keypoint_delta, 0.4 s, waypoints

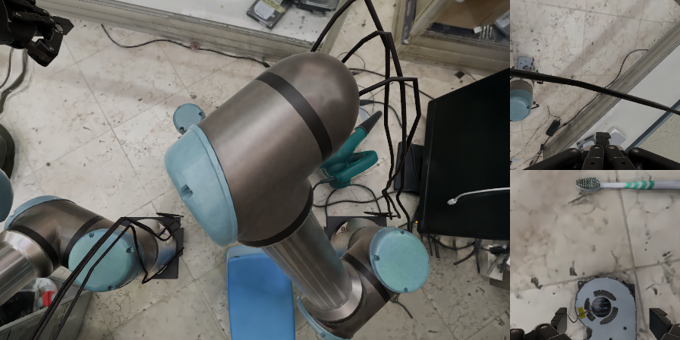R -154 923 229, 0 100 0, 36 0 -93, 87. L -292 370 282, 13 86 49, -57 -34 75, 0. Camera 956, 0 99 17, 100 0 0

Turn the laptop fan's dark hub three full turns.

R500524501499500504502501496 L499500500502500500502500500
